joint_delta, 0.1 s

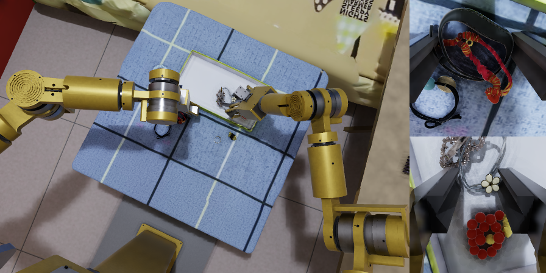R joints -20 83 47 -34 57 78 -43, 570 -43 37, 11 38 -92, 96 -28 0, 33. L joints 5 97 6 -45 -88 84 -84, 474 95 11, 3 1 -100, 29 -96 0, 59. Camera 299 -74 1057, 13 6 -99, 42 -91 0

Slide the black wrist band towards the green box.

R491504501512498488490488 L500500500500500500500495
